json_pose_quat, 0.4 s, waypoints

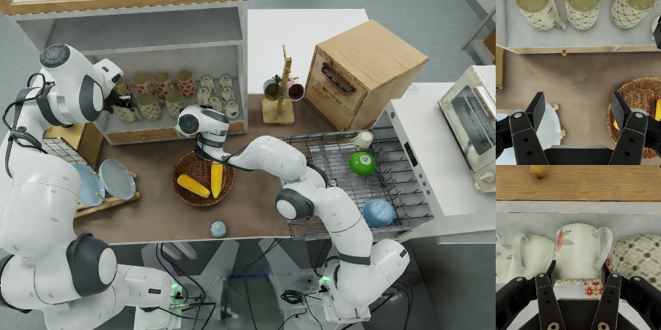R 733 204 162, 77 5 -64, -7 100 -1, 59. L 557 432 365, 34 1 -94, 4 -100 1, 71. Camera -89 18 1090, 49 -2 -87, -5 -100 0
{"right": {"position": [0.733, 0.204, 0.162], "rotation": [0.424, -0.032, 0.905, 0.011], "gripper": 0.059}, "left": {"position": [0.557, 0.432, 0.365], "rotation": [0.001, -0.985, -0.022, -0.171], "gripper": 0.071}}

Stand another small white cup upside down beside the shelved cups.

{"right": {"position": [0.732, 0.203, 0.156], "rotation": [0.419, -0.031, 0.907, 0.010], "gripper": 0.024}, "left": {"rotation": [0.000, -0.985, -0.022, -0.171], "gripper": 0.070}}
